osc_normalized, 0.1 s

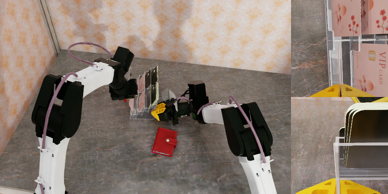R 437 72 44, -14 97 -20, 99 15 1, 2. L 471 174 81, 37 -17 -91, 14 -96 24, 1. Camera -193 -1 868, 64 11 -76, 17 -99 0

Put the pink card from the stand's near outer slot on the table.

[0.000, 0.000, 0.000, 0.000, 0.000, 0.000, 1.00, 0.000, -0.003, -0.001, 0.000, 0.000, 0.000, 1.00]
